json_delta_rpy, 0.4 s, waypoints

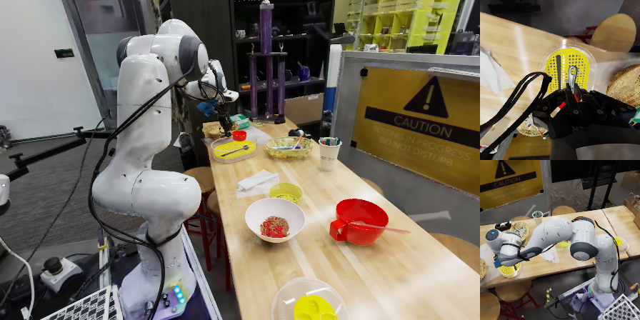R 437 509 121, 16 1 -99, 5 100 2, 15. Camera -4 -505 551, 39 79 -47, 88 -47 -6

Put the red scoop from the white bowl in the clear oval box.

{"arm": {"position": {"x": 8.7, "y": 22.8, "z": -46.2}, "rotation": {"roll": -1.1, "pitch": -1.5, "yaw": 3.1}, "grip": 0.00}}
